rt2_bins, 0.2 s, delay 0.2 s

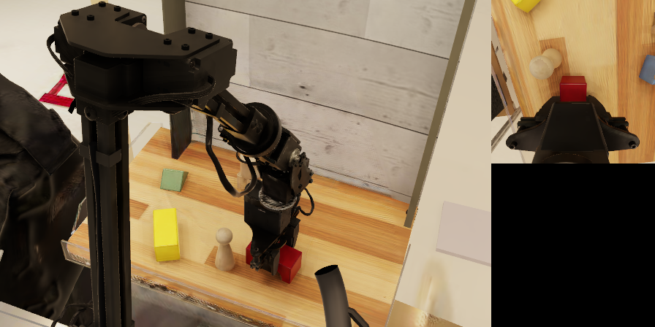R 255 -54 25, 0 0 -100, 99 -17 0, 29. Camera -179 -181 599, 68 26 -69, 35 -94 0

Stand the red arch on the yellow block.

0 133 140 158 127 129 103 255
